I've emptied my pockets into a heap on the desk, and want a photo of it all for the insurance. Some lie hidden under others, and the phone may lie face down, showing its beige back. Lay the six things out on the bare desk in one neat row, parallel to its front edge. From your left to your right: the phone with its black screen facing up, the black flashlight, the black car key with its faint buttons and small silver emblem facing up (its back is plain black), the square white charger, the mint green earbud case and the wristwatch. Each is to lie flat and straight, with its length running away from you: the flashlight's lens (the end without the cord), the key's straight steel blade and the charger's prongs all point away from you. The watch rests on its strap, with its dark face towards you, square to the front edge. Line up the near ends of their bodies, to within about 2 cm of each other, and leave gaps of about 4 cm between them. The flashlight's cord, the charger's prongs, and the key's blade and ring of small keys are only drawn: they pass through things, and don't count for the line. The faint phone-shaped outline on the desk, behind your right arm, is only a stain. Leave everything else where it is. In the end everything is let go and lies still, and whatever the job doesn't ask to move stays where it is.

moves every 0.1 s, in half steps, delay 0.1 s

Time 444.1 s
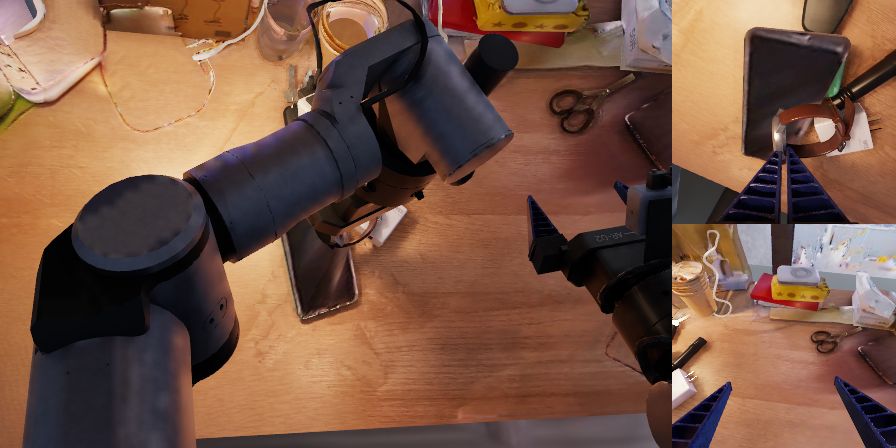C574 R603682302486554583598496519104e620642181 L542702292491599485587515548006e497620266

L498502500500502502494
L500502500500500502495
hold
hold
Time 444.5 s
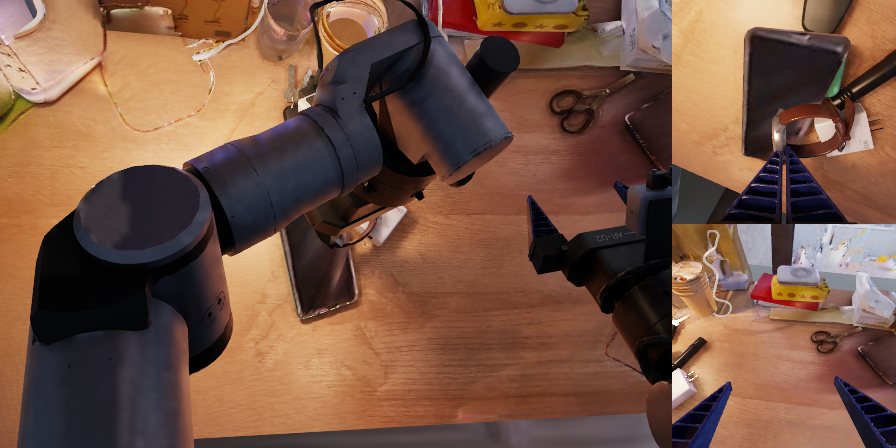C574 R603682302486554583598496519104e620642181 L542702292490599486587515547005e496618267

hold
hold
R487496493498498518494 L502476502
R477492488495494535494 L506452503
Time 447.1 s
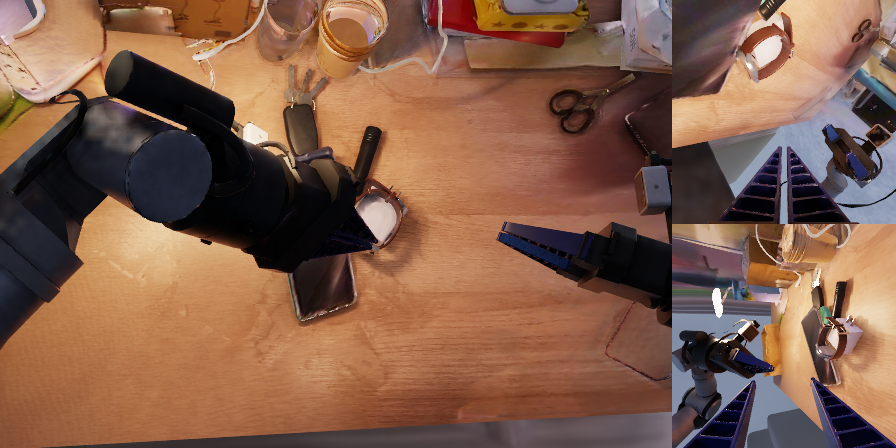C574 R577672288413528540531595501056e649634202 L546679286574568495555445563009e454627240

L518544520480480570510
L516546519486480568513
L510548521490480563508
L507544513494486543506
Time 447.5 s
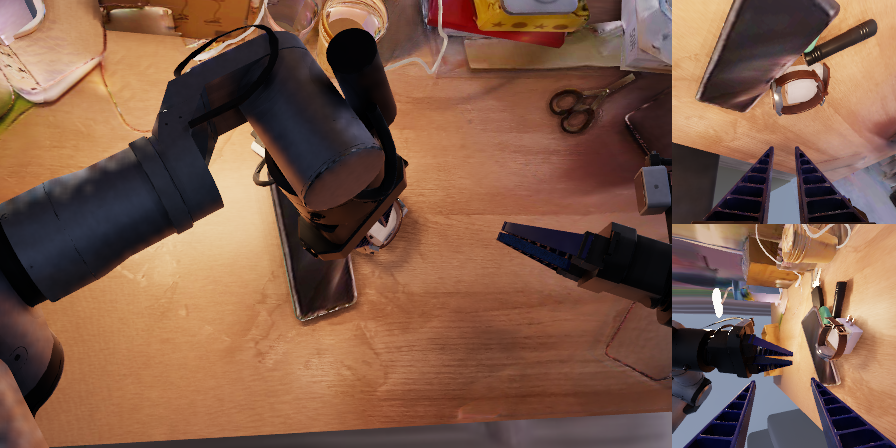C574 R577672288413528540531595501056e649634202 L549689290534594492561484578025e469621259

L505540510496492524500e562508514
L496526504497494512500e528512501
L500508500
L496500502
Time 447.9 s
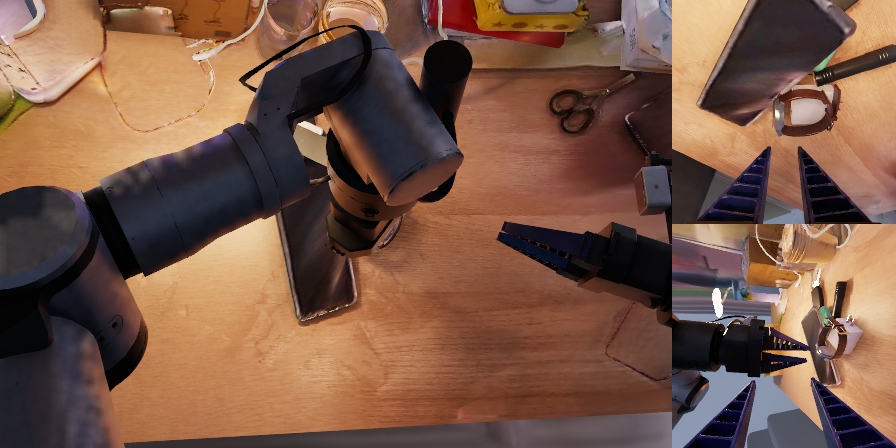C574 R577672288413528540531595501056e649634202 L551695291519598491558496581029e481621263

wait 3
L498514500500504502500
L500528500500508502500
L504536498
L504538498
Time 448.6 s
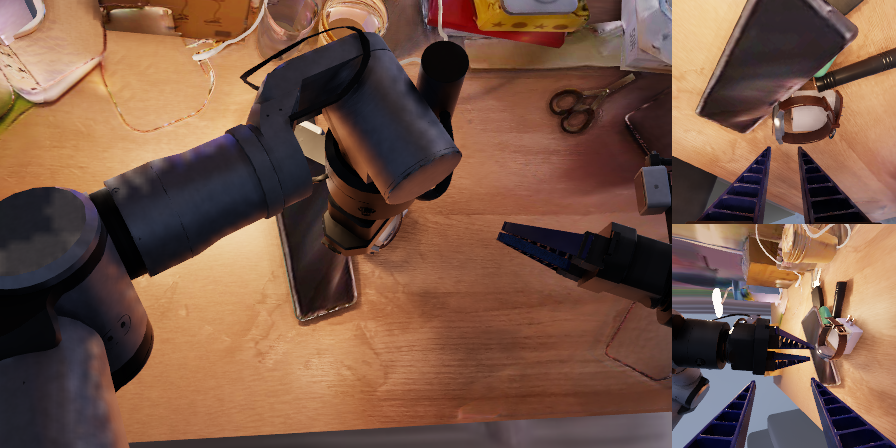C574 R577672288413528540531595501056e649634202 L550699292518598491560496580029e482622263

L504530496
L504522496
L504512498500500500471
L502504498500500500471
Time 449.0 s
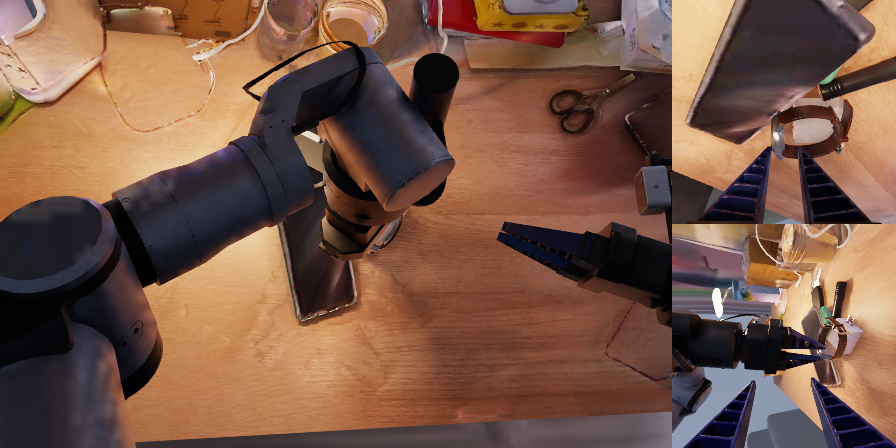C574 R577672288413528540531595501056e649634202 L551704291518598491561496580022e484623262

L502502498500502500484
L502502500500502500494
L500502500500500500495
L500500498500500500495
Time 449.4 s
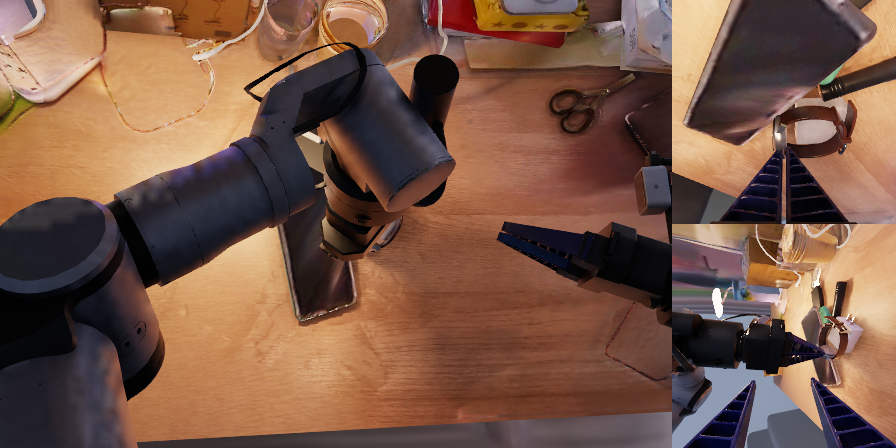C574 R577672288413528540531595501056e649634202 L551704291518598491561496579005e484624262

hold
hold
hold
hold
R500500500500500500475 L500478500
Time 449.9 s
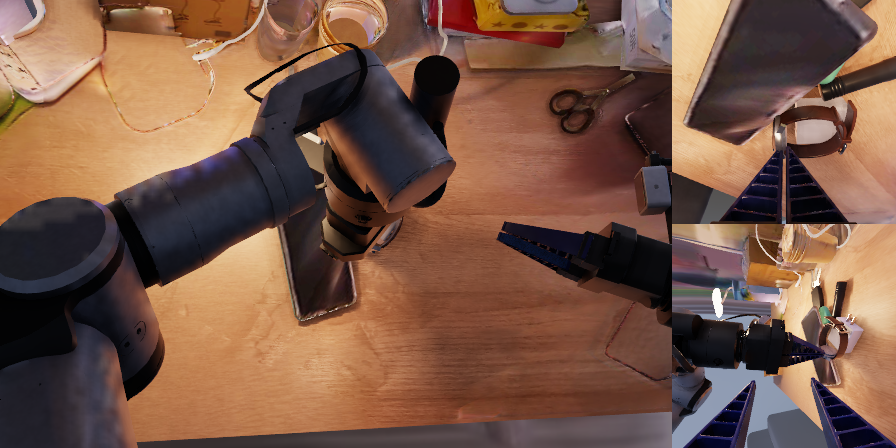C574 R577672288413528540531595501056e649634202 L551704291518598491561496579005e484623262

R500500500500500500475 L500456500
R500500500500500500486 L500428496500498482495
L499412490501496464495
R493494495485496511500 L493418485501492442495
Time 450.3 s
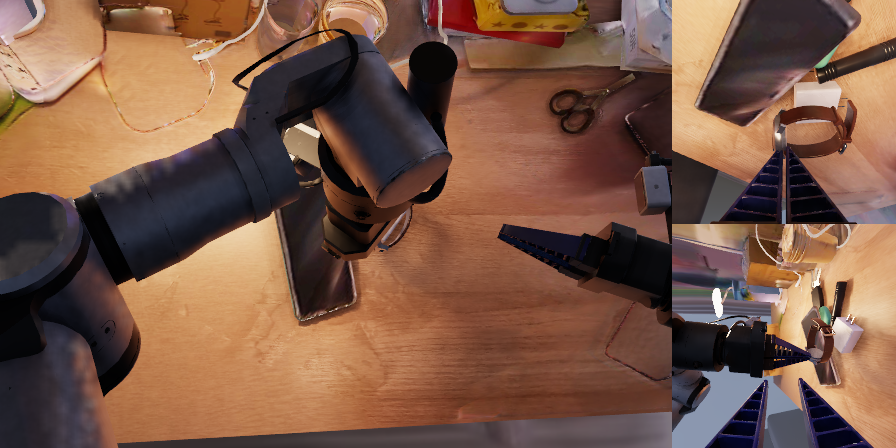C574 R577672288413528540531595501032e649634202 L550694290526596490560492580005e477622260

R485488489470494523500 L498422476499492424495
R476482484449488535500 L485432473496488418495
R470478479434482542500 L486432475498486416495e440554369
R466476481425478541500 L484436477496486416495e479562375
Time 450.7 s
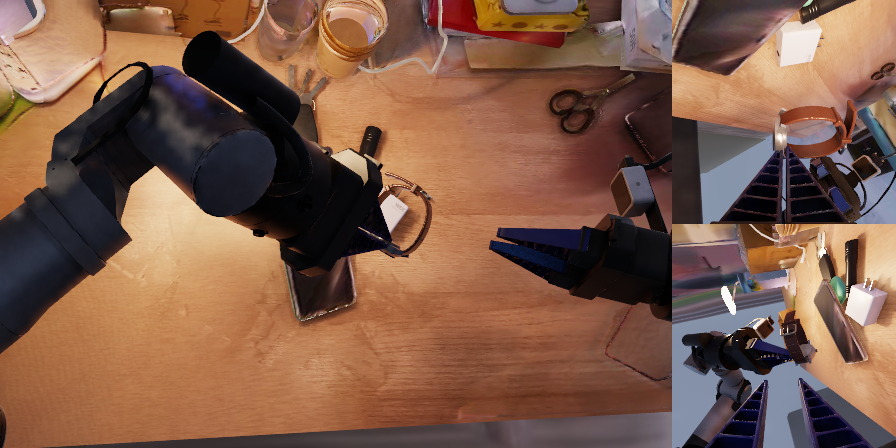C574 R573668285406519528512596474032e648636209 L549678285572569492544464582005e456627243

R464476479421474539500 L482434480494486414495
R466476479423470533500 L480440482493488420495
R468478481426468527500 L480446482493488426495
R475482486445474517500 L487460489495492444495
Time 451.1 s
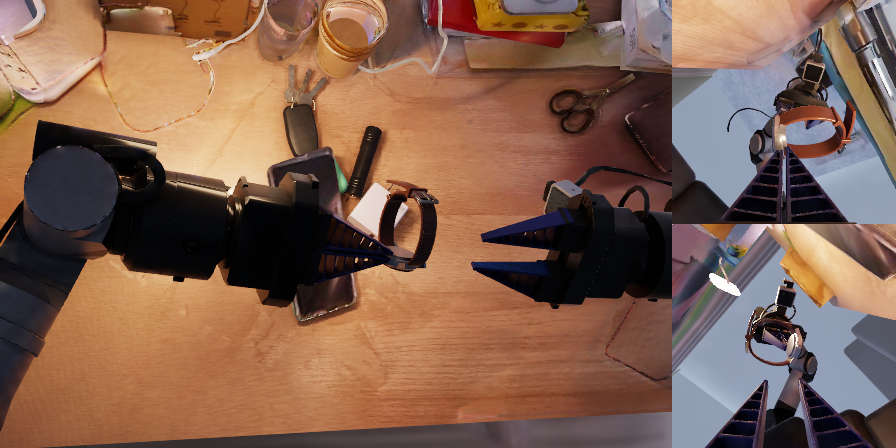C574 R566663280400501503499568427032e644638224 L546663279599515497511449585005e457639224

R481490490461480512500 L489474493494494460495
R491496495480490506500 L494484499496496480495
L496498500497498494495
hold
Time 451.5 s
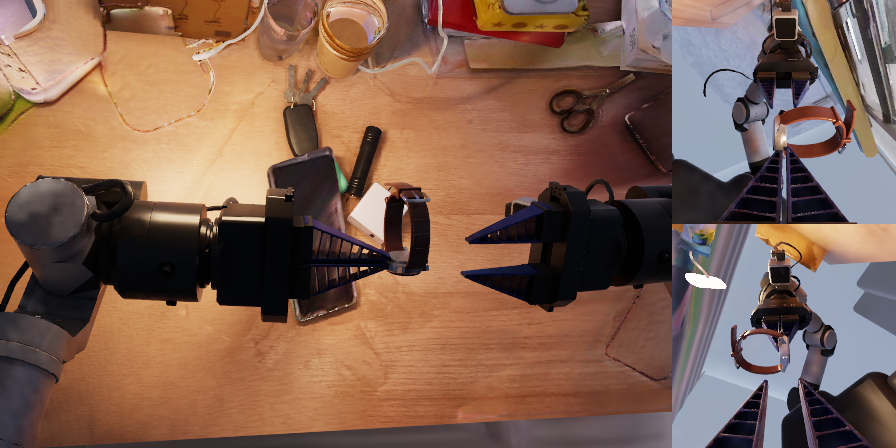C574 R563661279401493492503549413032e639638232 L545659277600491500496451587006e464643220

hold
hold
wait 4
R488496499498498502500
R474494498494496505500
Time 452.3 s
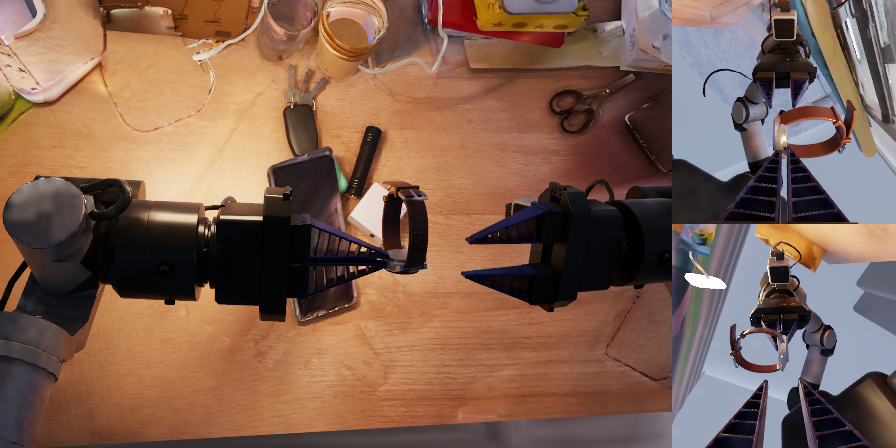C574 R563661279401493492504549413032e639639232 L545659278600491500495451587007e464643220

R459492496494496505500
R455494496494496505500
R457494496
R461496496
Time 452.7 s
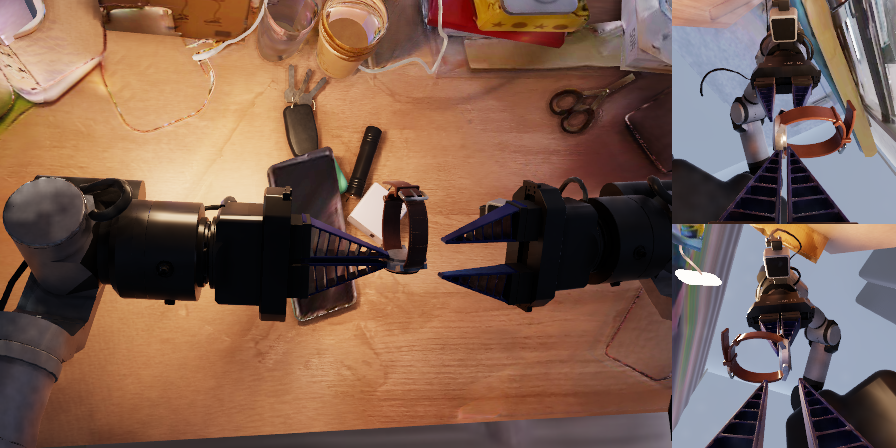C574 R556659278401489490505545411032e636640233 L545659278600491500495451587007e464643220

R472498497
R477500494
R488500497500500500467
R496500498500500500467
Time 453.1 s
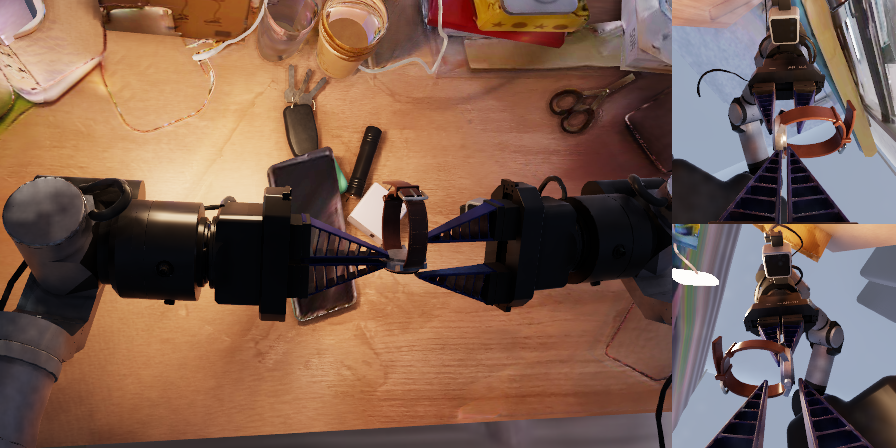C574 R551658278401489490504546411026e634641233 L544659278600491500496451587007e464643220

R496502496500498500480
R496502496500498500493
R496502496500500500494
R496502496500500500494
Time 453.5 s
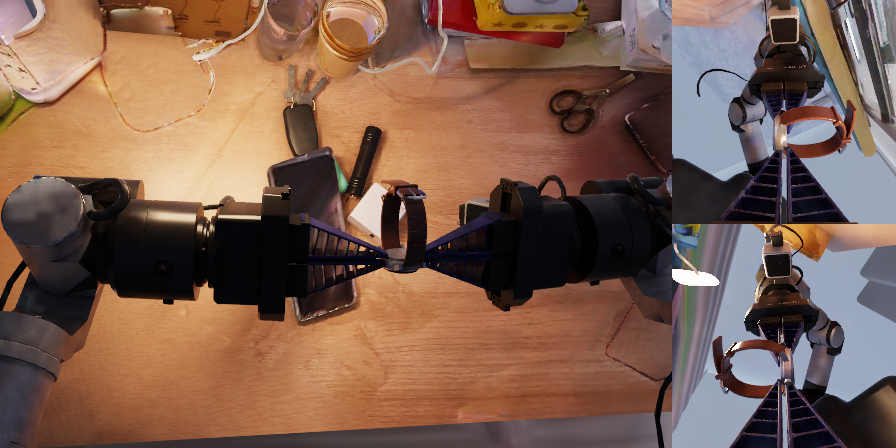C574 R551658278401489490504545411006e634641233 L544659278600491500495451587006e464643220

R496500496
R496500496
R496500496
R496500498
R496500498
R498500496
R498500498 L502500500500500500527
R496500498 L502500500500500500527
L502500500500500500520
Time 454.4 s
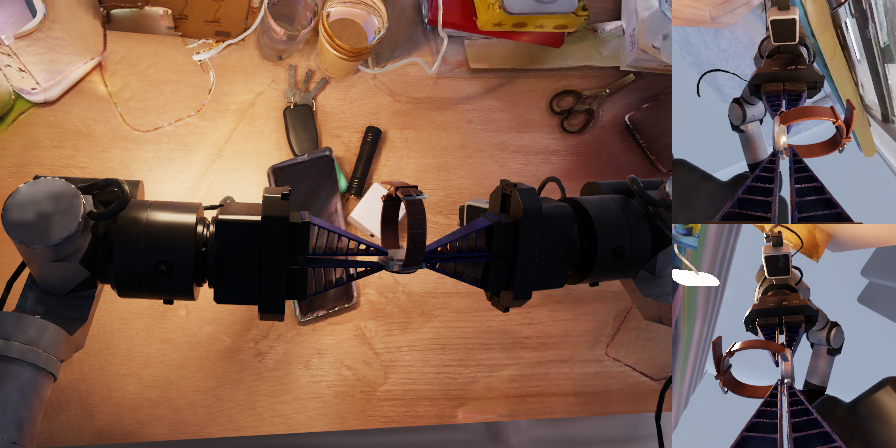C574 R551659278401489490504545411005e634641233 L544659278600491500495451587019e464643220

R498502496
R498502496
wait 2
L476502500
L452504500
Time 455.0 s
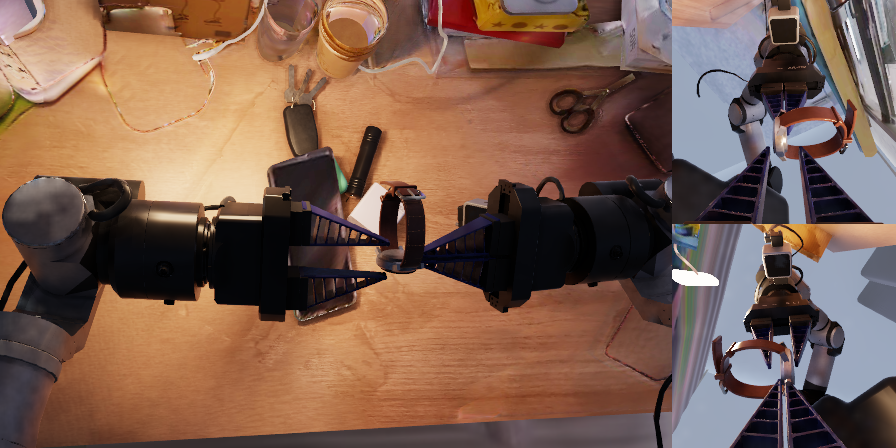C574 R550659278401489490505545411005e634641233 L544659278600491500495451587030e463643220

R522506500499500494495 L420512503515494515506
R544512500497500486495 L404516505531488527505
R570534492490498459495 L404516505546484546511
R581552481484496437495 L416516504557484557509
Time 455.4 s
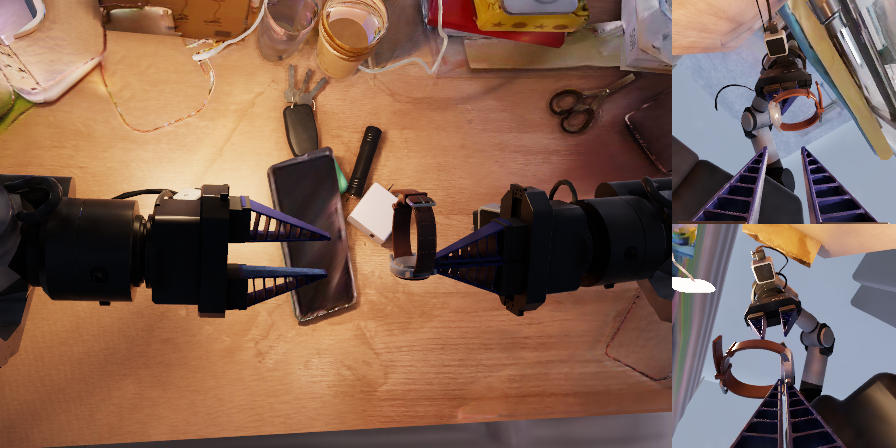C574 R556662276401499488510542410005e639638232 L529661279600504506498437578037e455638216

R592558473483500427495 L422510501564492562514
R591560468483502423495 L424512499560496567510
R593560465485504421495 L422512501559504571514
R591558468487506421495 L424512499555510573509
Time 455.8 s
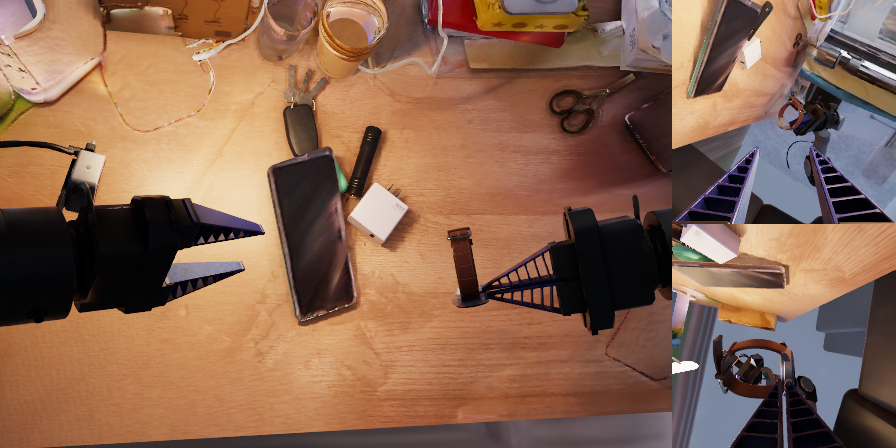C574 R575675272414548486526518405005e659622227 L512664280588543522530416545054e442626203

R593560467491512421495 L424510503549516576514
R591558468493514420495 L424512499545520578510e468438477
R589554466497516422495e519446510 L424510501537526579514e471442495
R587554468499516424495e503480514 L426510499531528579509
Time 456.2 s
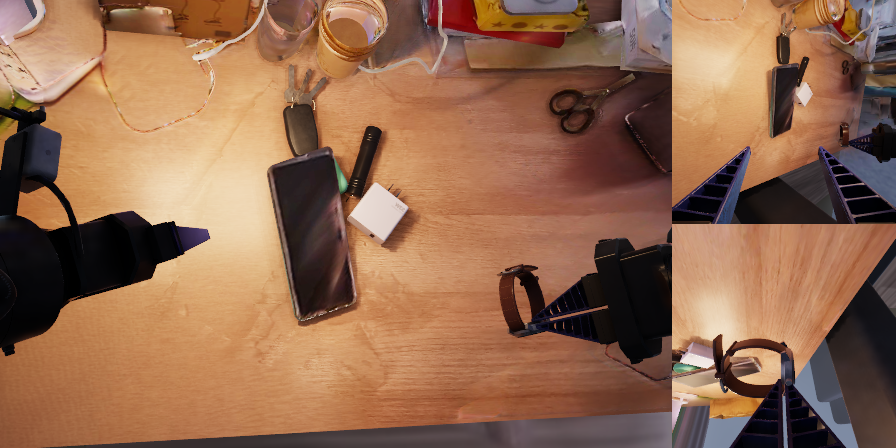C574 R595689265455588487519495402005e668605228 L497667281557574535576436510071e433613198

R577556469502516434495 L426510503525530578513
R568560474505514441495 L432510498517532575509
R536552479501508466495 L448508499507526560508
R509544487499502488495 L464506499502518542500
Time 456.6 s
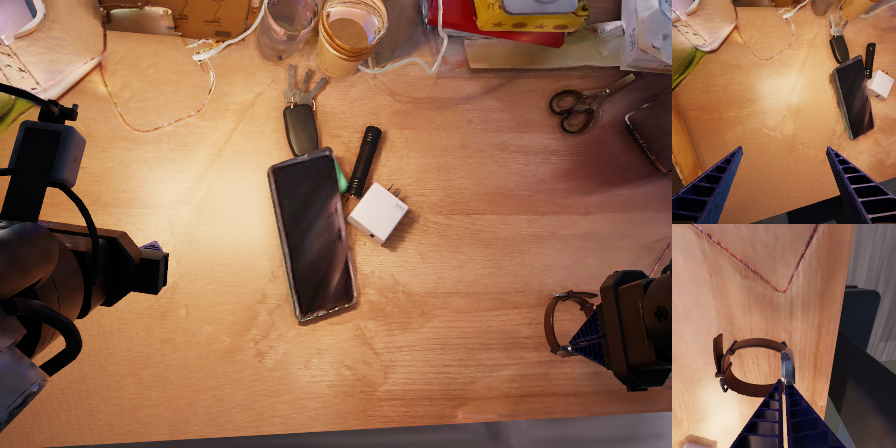C574 R611702260498600491504491401005e667607230 L482670281520589541598485484086e429603202

R506526499 L482504500502508520500
R504508498 L492500499501502506500
L494500499
L494500501
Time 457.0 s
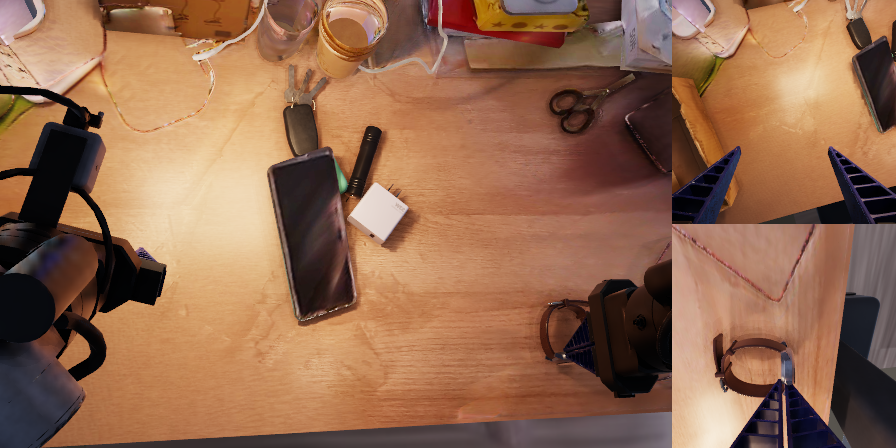C574 R612706259502600490504490401005e666610230 L479670281511591541598498478089e429602207

L494502499
L494502499
L496500500
hold
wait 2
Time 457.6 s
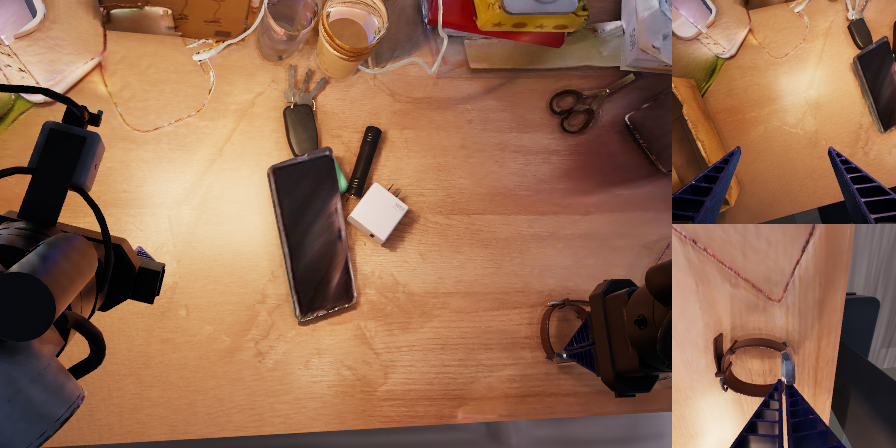C574 R612706259501600491503491401005e666610230 L479670281510591541598498478089e428602207

hold
R498504500500500498495
R498508500497500494495
R498512500495500492495
R500512504495500494495
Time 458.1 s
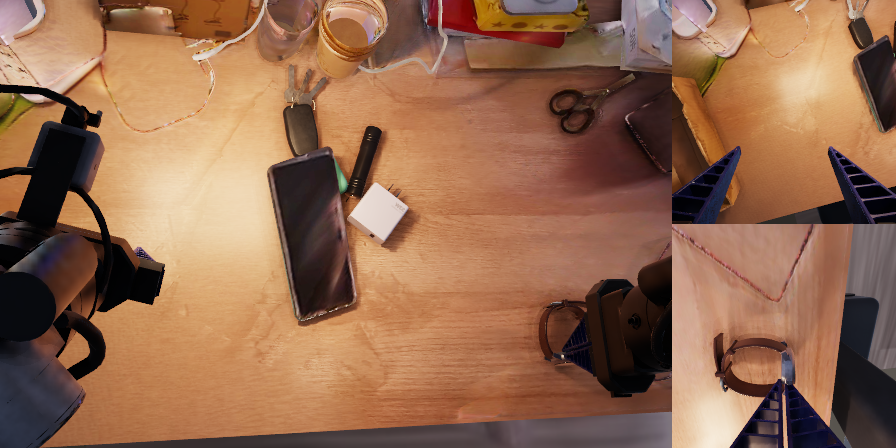C574 R612707259503599490503489401005e665612231 L479670281510591541598499479089e428602207

R502508504495500494495
R502506502
R498504500498500498520
R500502498500500498520
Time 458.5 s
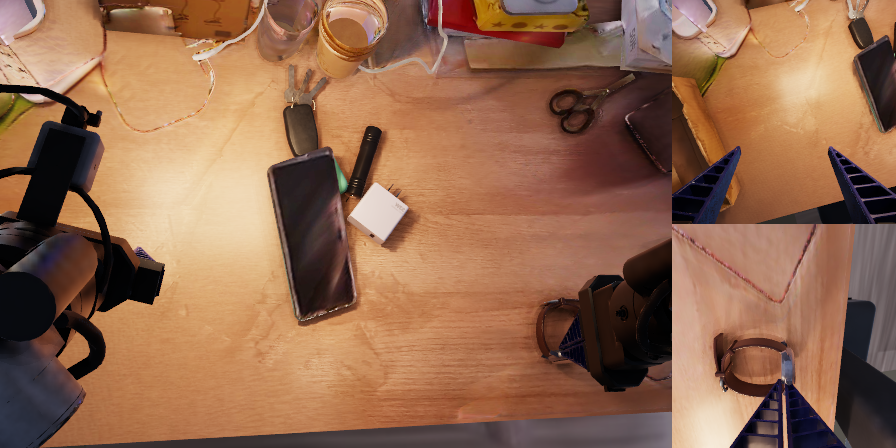C574 R612708259506599487502487401007e663614233 L479670281510591541598499479089e428602207

R500500498500500500515
hold
hold
hold
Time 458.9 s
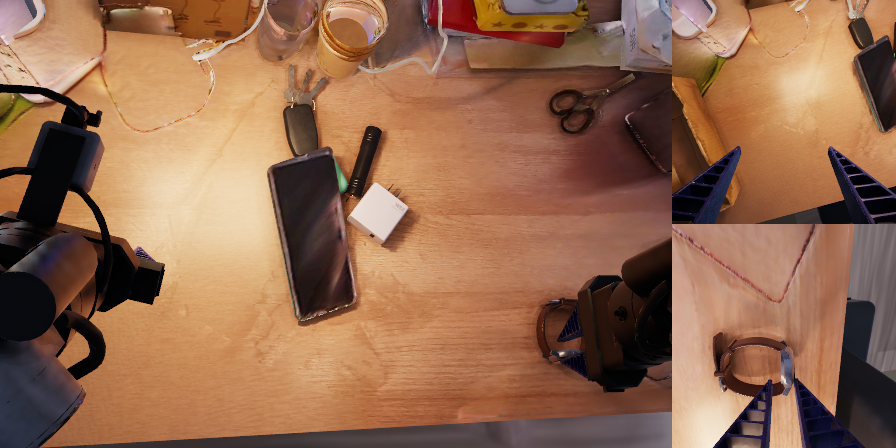C574 R612708259506599487502487401024e663614233 L479670281510591541598499479089e428602207

hold
R500478504500496500500
R501458508500494500500
R503440528509468505510
R503434538515444511510
R502440546521430512516 L520510502496496500500
